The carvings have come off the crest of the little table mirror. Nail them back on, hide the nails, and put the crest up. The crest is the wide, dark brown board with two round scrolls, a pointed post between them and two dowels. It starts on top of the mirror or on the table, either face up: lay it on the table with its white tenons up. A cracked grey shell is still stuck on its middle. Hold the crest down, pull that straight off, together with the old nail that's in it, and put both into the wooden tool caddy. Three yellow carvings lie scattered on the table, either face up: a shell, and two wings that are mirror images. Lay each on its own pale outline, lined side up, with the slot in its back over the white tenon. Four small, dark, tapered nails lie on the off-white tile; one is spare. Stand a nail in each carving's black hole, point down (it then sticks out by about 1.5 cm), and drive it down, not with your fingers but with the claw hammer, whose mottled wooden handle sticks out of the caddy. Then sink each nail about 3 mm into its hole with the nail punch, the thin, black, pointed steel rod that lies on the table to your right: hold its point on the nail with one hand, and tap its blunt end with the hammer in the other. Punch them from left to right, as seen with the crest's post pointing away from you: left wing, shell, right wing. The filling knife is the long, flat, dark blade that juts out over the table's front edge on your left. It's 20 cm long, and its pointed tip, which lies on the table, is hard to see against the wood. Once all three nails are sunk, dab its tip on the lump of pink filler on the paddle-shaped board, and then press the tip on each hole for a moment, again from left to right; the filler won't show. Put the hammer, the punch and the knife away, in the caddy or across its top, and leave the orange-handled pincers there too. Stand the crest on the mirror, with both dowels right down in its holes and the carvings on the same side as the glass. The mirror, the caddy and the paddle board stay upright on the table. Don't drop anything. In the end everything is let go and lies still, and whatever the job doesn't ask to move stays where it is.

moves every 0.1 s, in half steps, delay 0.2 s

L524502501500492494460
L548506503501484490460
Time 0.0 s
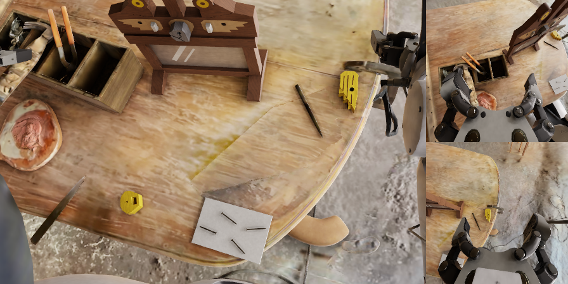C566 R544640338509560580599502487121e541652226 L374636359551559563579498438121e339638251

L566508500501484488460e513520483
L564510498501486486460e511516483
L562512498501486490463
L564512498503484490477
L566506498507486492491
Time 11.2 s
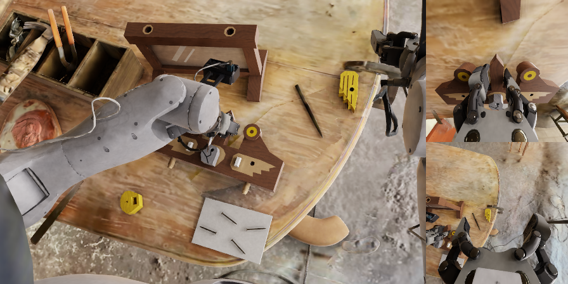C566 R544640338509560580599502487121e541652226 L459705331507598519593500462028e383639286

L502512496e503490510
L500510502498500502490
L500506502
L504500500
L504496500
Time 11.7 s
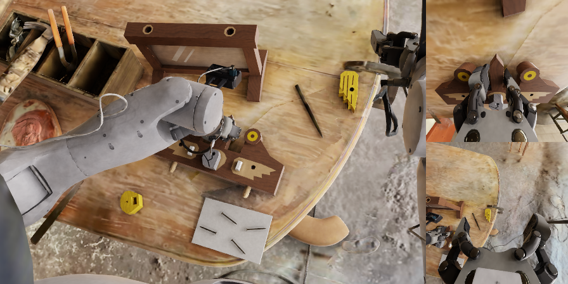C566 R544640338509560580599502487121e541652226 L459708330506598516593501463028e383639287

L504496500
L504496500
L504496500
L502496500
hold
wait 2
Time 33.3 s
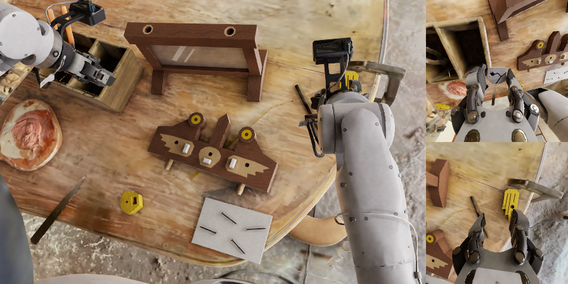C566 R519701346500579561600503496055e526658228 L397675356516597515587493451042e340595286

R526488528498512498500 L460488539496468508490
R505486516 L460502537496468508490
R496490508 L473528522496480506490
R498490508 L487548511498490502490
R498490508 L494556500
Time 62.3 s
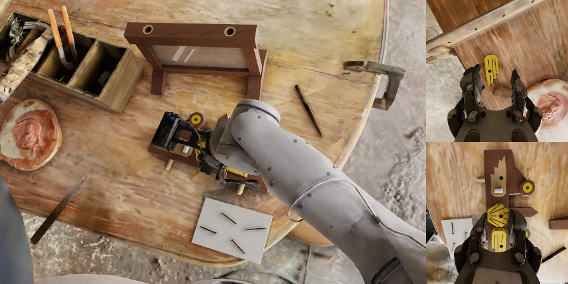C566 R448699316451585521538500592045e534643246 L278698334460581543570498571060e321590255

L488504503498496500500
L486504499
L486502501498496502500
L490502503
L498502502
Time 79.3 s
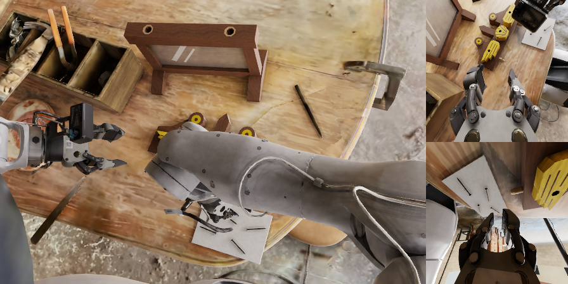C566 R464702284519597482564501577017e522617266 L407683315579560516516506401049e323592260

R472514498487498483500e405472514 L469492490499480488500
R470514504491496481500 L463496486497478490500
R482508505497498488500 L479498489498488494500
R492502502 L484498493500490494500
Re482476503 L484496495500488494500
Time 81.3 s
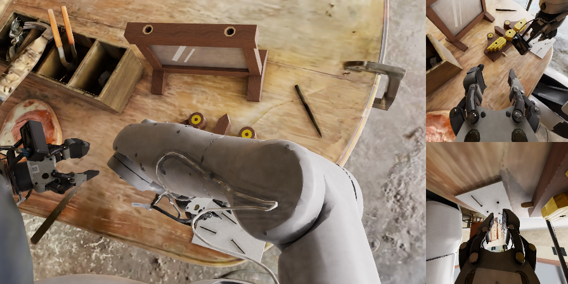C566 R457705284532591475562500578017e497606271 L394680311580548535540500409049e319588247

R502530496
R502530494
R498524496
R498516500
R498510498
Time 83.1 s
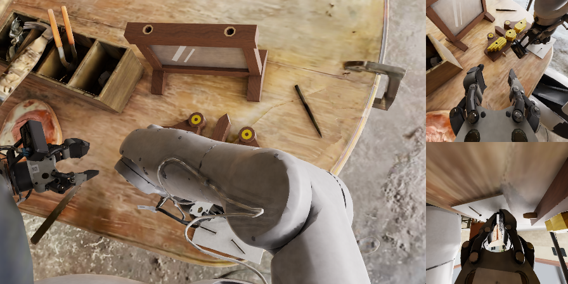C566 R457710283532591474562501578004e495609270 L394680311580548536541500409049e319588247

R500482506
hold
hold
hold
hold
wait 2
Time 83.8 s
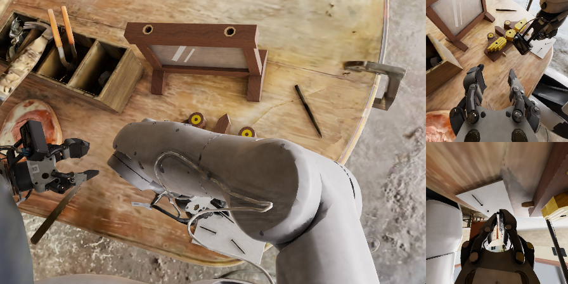C566 R457704284532591474562501578004e497604271 L394680311580548536541500409049e319588247

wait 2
R491482515511502511497
R480464531520504525497
R477454542524504533497
R479456543524504533497
R478460539524504531497
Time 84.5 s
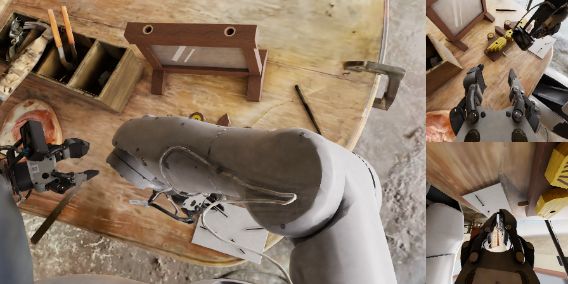C566 R453699289518597484564501577004e504600272 L394680311580548536541500409049e319588247

R478462539524506531497
R476468538524506531497
R478472539526506530497
R478478537526506530497
R478480535526506530497
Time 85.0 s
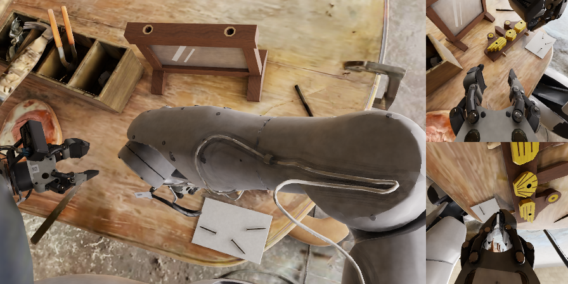C566 R447691298493600504566501575004e518595271 L394680311580548536541500409049e319588247

R478486533524506529497
R478490531524506529497
R478494533526506528497e543546483
R478496531526506528497e539552482
R478502529524506529497
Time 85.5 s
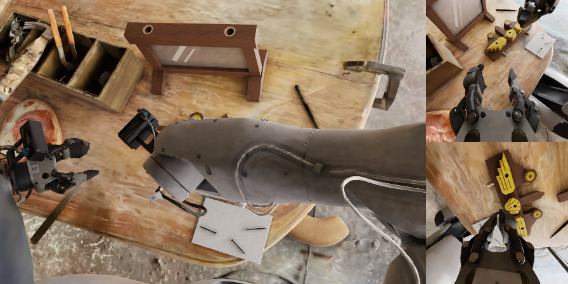C566 R441687309469591529569501572004e529599268 L394680311580548536541500409049e319588247

R478506529524506529497
R480510531526508526497
R482516529526508526497
R484520525524506525497
R487522523519506519497
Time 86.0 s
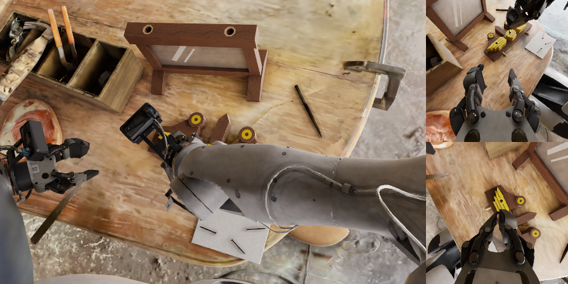C566 R434686318450570551572501569004e535611264 L394680311580548536541500409049e319588247

R489520517515504515497
R495512508509502509497
R494512506506502508497
R493506510508502507497
R493510510508502507497
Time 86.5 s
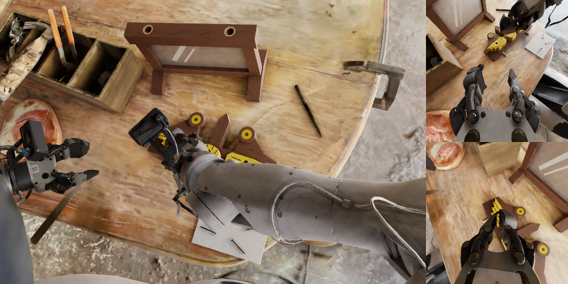C566 R431690323443554562574501567004e535622260 L394680311580548536541500409049e319588247

R491508511509502509497e493532486
R493510510509504509497e493532486
R495508510509504509497
R496504506506502506497
hold
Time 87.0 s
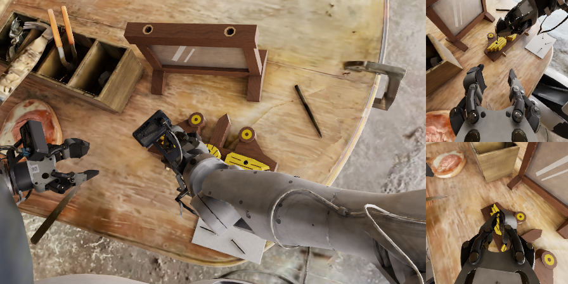C566 R430691326441545567576501565004e533627258 L394680311580548536541500409049e319588247

hold
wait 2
R502504500
R504508500
R504512500
R504512500
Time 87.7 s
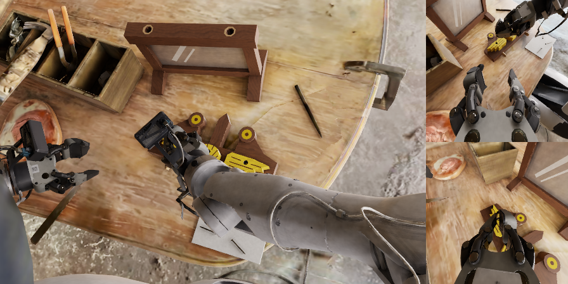C566 R429692327441542569576502565004e533629257 L394680311580548536541500409049e319588247

R502514500
R500516498
R500514498
R500508498
hold
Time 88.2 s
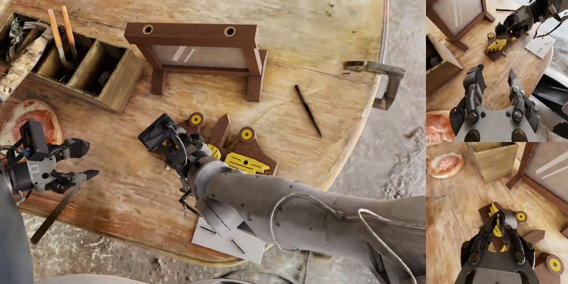C566 R430695327441542569576502565004e532630257 L394680311580548536541500409049e319588247

hold
hold
R500502498500500500514
R500500500500500500511
R500500500500500500508
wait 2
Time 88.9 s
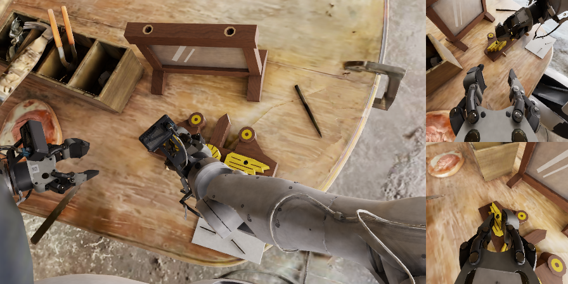C566 R430696327441542569576502565014e532631257 L394680311580548536541500409049e319588247

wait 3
R500468500
R500436500
R511454483487500489500
R524492462477500479500
R527508452472498476500
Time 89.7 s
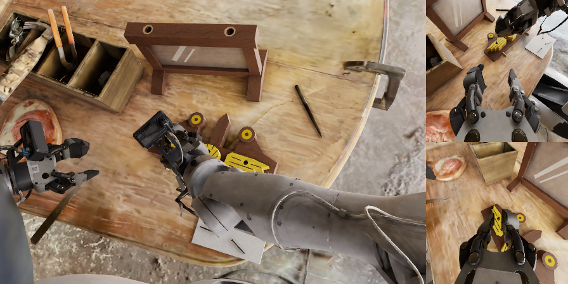C566 R431689325443547567576502564014e534626258 L394680311580548536541500409049e319588247

R529512450472498476500
R529508454472500476500e507468510
R529510452472500474500
R525508454472500476500
R523508452472498476500
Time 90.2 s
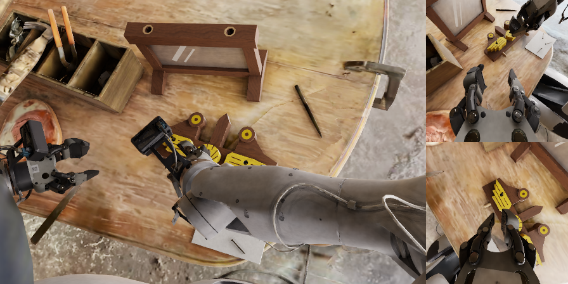C566 R439694312457575550577501564014e536616262 L394680311580548536541500409049e319588247

R525510452472498476500
R525510452472498476500
R525510452472498476500
R525512454472500474500
R527512454472500474500
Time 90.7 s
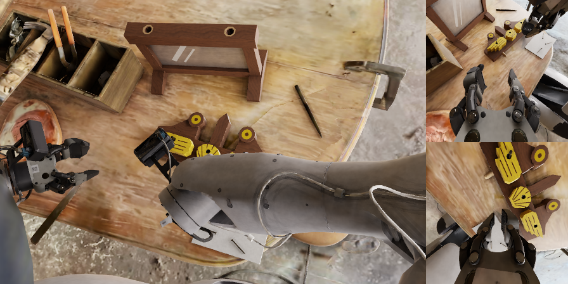C566 R445697300473592530576502565014e533610265 L394680311580548536541500409049e319588247

R525512454472498476500e471494512
R527512454472498476500e471498510
R523512452472500476500
R525512450472500474500
R525514452472500474500
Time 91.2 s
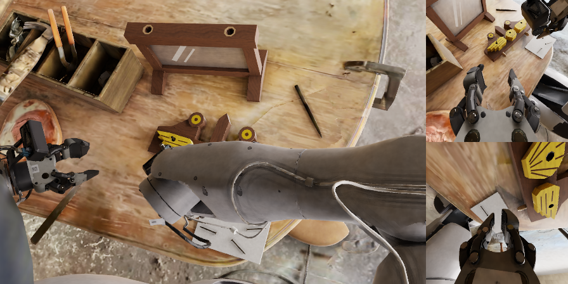C566 R453700286498600501576501565014e525606269 L394680311580548536541500409049e319588247

R523512458475500478500
R520510465479498481500
R516510469483498483500
R509506481489500491500
R505504484492500493500
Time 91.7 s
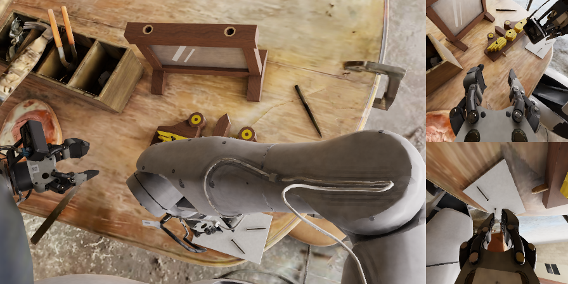C566 R458703277515597482576500565014e517605270 L394680311580548536541500409049e319588247

R509504483490500493500e476486505
R507506482490500493500e474482506
R512504493496500492500
R509504489494500492500
R509502487492500493500
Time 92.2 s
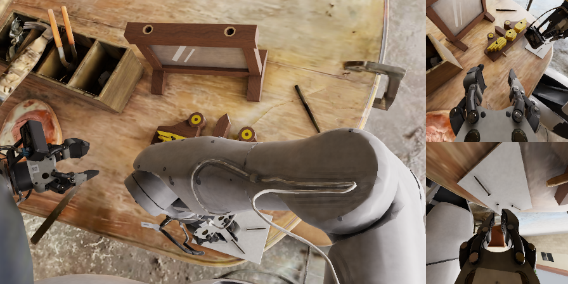C566 R460704272522594474576500565014e511604271 L394680311580548536541500409049e319588247

R507504486492500493500
R503502490496500496500e484492501
R500502496e488490503
hold
hold
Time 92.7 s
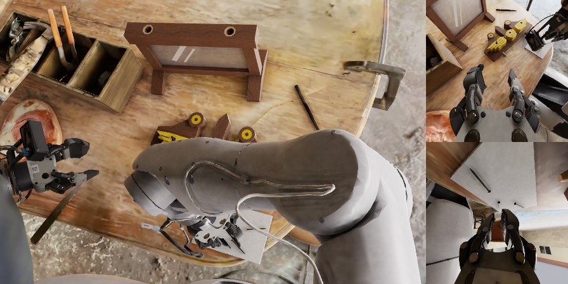C566 R462705270526591469576500565014e508604271 L394680311580548536541500409049e319588247

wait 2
R500514498
R502530496
R502530496
R500524498
R498516500
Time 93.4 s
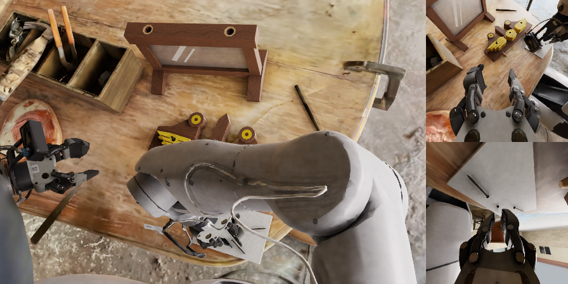C566 R462709269526591469576500565014e507605271 L394680311580548536541500409049e319588247

R498510498
R498506498
hold
R500502500500500500486
R500502500500500500486e492494500
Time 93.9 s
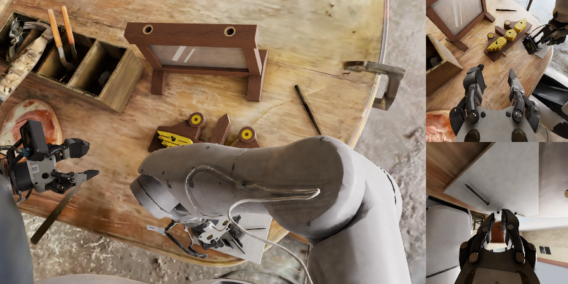C566 R462711270526591469576500565014e506607271 L394680311580548536541500409049e319588247

R500502498498500500495e492494500
hold
hold
hold
hold
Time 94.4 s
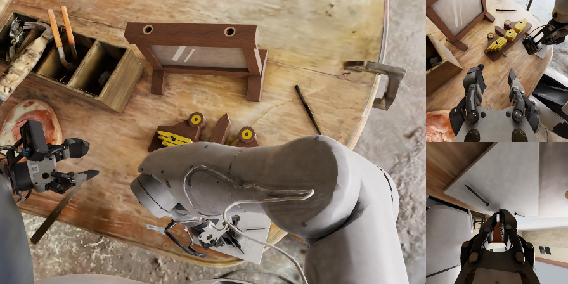C566 R462711270526591469576500565004e506606271 L394680311580548536541500409049e319588247

hold
R500474500
R500446500
R500454502
R500482504
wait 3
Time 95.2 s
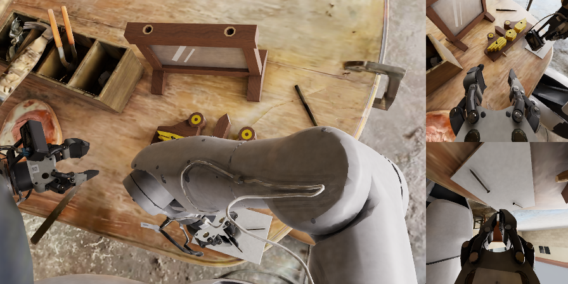C566 R462705270526591469576500565004e508601272 L394680311580548536541500409049e319588247

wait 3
R497482518513500511497
R492466535525500520497
R491456545530500524497
R491456545530500526497
R493460545530500526497
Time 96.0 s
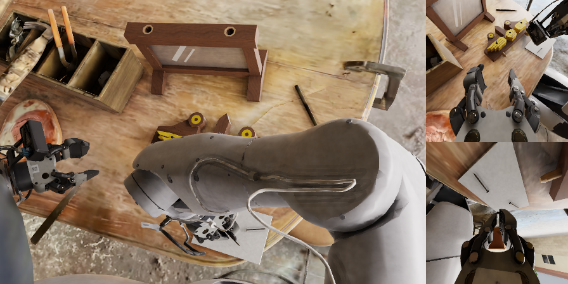C566 R460699275516597482576500565004e515597271 L394680311580548536541500409049e319588247

R493464543530500526497
R492470541530500526497
R492474541528502526497
R492478541528502526497
R492482541530500526497
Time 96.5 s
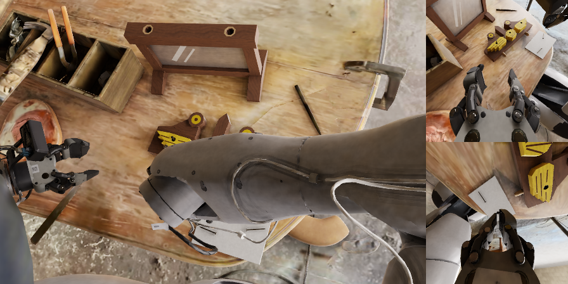C566 R457691287492599509576500565004e530593268 L394680311580548536541500409049e319588247

R492486539528500524497
R492490537528502524497
R492494539528502526497
R494498534526500526497
R494504534526500524497
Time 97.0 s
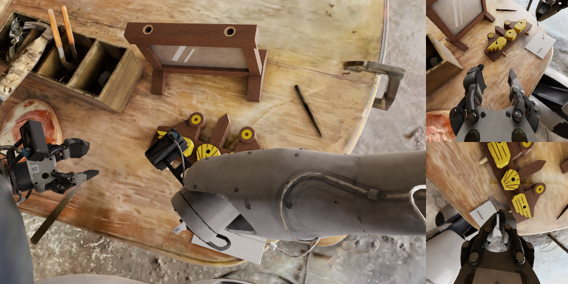C566 R454686299470589535576500565004e542597262 L394680311580548536541500409049e319588247

R494508534526502524497e532554470
R494514534526502524497e528562470
R494518536526502526497
R494520532523502523497
R498524526519502519497
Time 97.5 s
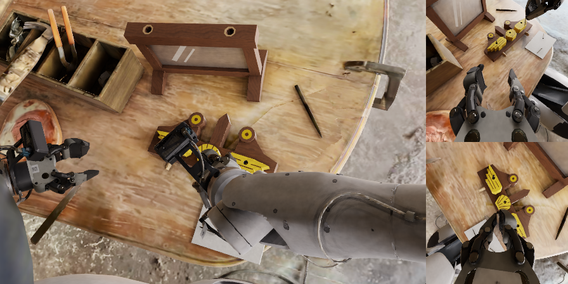C566 R451686309451567556576501565004e550608256 L394680311580548536541500409049e319588247

R497522520515500515497
R503516510508502507497
R500512508506502506497
R497508512508500507497
R499512512509500509497
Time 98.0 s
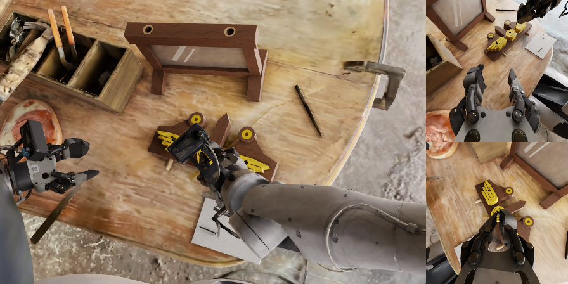C566 R450689314445553564576501565004e550617252 L394680311580548536541500409049e319588247

R497510512509500509497
R497510510508500507497
R497508512508500507497
R496506506506500506497
R498504502
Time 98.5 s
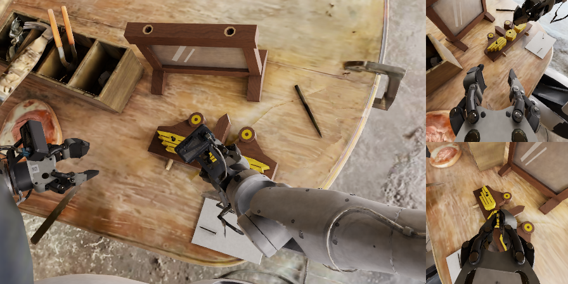C566 R449691318441544568576501565004e550621251 L394680311580548536541500409049e319588247

hold
hold
hold
R502504498
R504508494
R504512494
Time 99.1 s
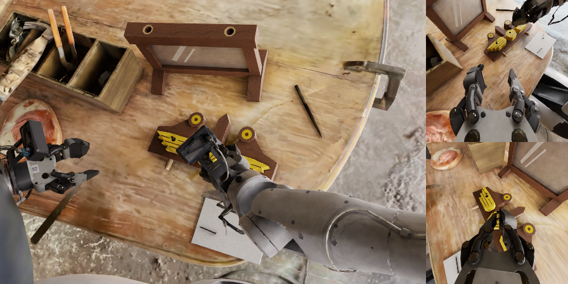C566 R449692318441542569576501565004e549623250 L394680311580548536541500409049e319588247

R504514496
R502516500
R500518498
R498514498
R498508496
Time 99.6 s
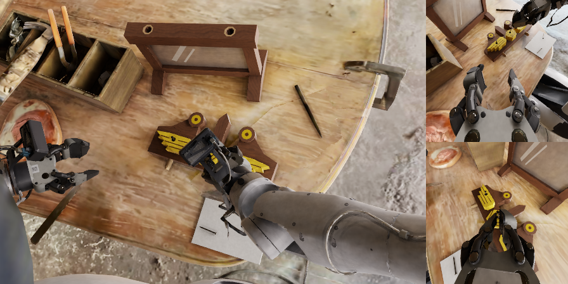C566 R450695318441542569576501565004e549624250 L394680311580548536541500409049e319588247

hold
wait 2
R500502498500500500514
R500500498500500500511
R500500500500500500508
hold
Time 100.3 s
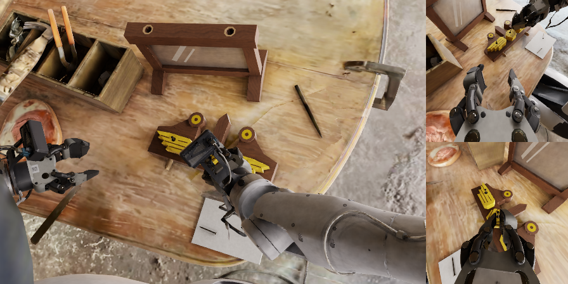C566 R450696318441542569576501565014e549624250 L394680311580548536541500409049e319588247

hold
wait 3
R500468500
R500436500
R507448490495492486500
R515480477488486473500
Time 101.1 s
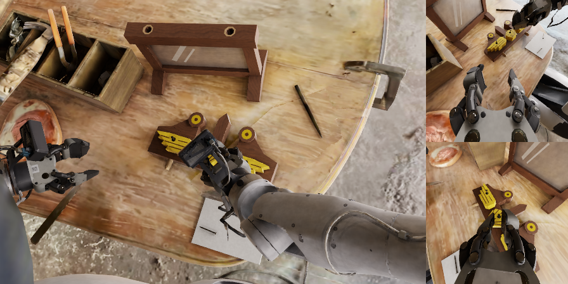C566 R449690317441543568576501565014e550621251 L394680311580548536541500409049e319588247

R518496471486484467500
R518496471486484467500
R516496471488484467500e497450516
R514496471488482467500e493454516
R512498469486482467500
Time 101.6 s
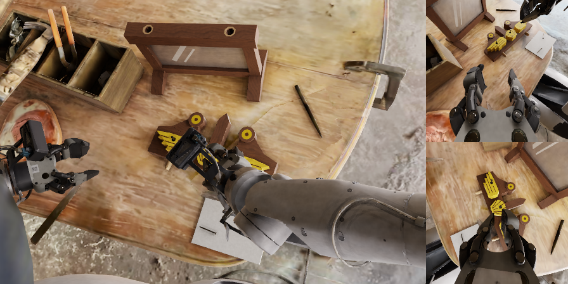C566 R454689309448567554566490575014e551607255 L394680311580548536541500409049e319588247

R514498471488484467500
R514502469488484467500
R514506467486482467500
R512508469486482467500
R514510473488482467500
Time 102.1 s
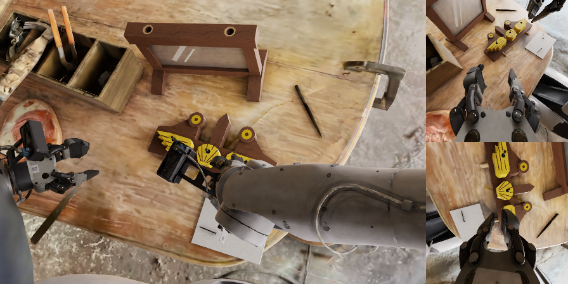C566 R458691300464586537549484585014e546596260 L394680311580548536541500409049e319588247

R514510473488482467500e459480523
R516512471486484467500e457486521
R512512471486484467500
R512512471488484467500
R514516471488482467500
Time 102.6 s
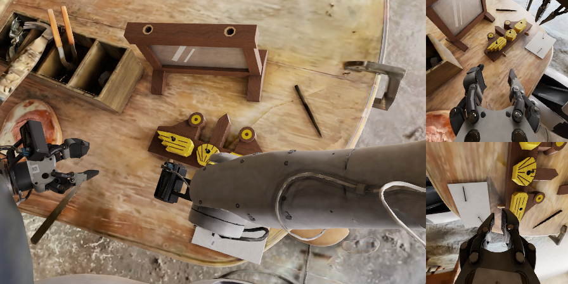C566 R463694292488597521531484594014e535591266 L394680311580548536541500409049e319588247

R516518469486482467500
R516520471486484465500
R514522471486484465500
R510522471488484469500e443522512
R510520473488486475500e454524509
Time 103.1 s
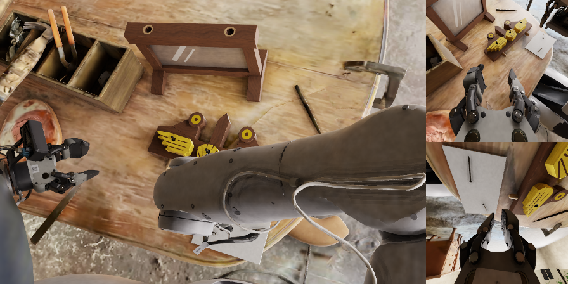C566 R467699284516598508512490599014e521590270 L394680311580548536541500409049e319588247

R507518478491490481500
R503510488495496488500
R503508490495496490500
R507508490495494488500
R507510488495494488500
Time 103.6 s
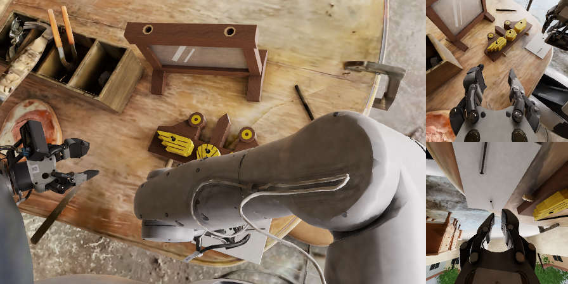C566 R469702280531595504503495600014e511593272 L394680311580548536541500409049e319588247

R505510488495494488500
R505510488495496488500
R503508490495496490500
R504504494496498494500
Re490496501
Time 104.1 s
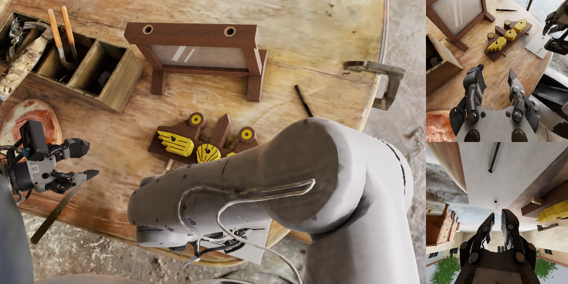C566 R471705277540592502498499600014e506595272 L394680311580548536541500409049e319588247

Re492494500
hold
hold
hold
R500516498
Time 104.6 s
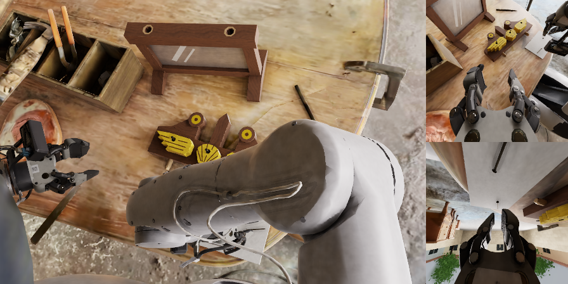C566 R471705277541591501498500600014e504596272 L394680311580548536541500409049e319588247

R500532496
R500532496
R498524498
R498514500
R498510498
R498506500
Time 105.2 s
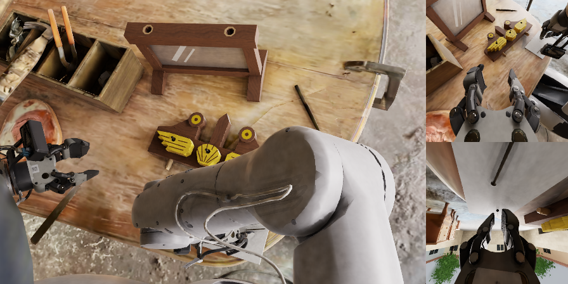C566 R471710277541591501498500600014e503599272 L394680311580548536541500409049e319588247

R500504500
R500504498500500500486
R500504498500500500486
R500502496500500500495
R500502496
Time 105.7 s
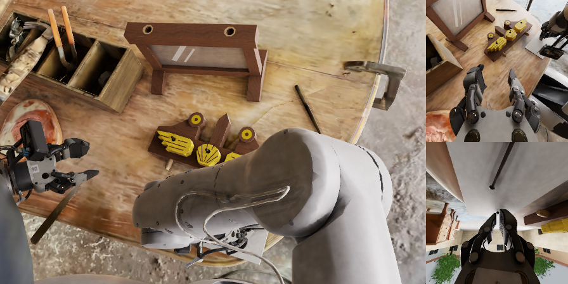C566 R471711277541591501498500600005e502600272 L394680311580548536541500409049e319588247

R500502496
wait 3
R500474498
R500446498
R498454506e518476501
R500480508
